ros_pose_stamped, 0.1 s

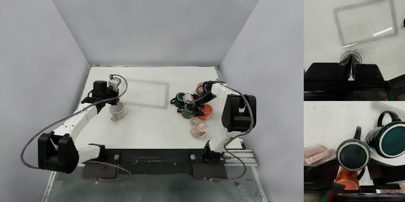R 299 -261 56, -7 53 -84, 99 13 0, 83. L 332 230 142, 67 -28 -68, -37 -93 3, 0. Camera -112 12 858, 51 0 -86, 0 -100 0
right_pose: {position: {x: 0.2986, y: -0.2607, z: 0.0560}, orientation: {x: -0.634, y: -0.721, z: -0.184, w: 0.210}}
right_gripper: {position: 0.0831}
left_pose: {position: {x: 0.3317, y: 0.2304, z: 0.1424}, orientation: {x: 0.902, y: -0.165, z: 0.390, w: 0.086}}
left_gripper: {position: 0.0000}

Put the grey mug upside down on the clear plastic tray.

right_pose: {position: {x: 0.2984, y: -0.2607, z: 0.0774}, orientation: {x: -0.633, y: -0.722, z: -0.185, w: 0.208}}
right_gripper: {position: 0.0641}
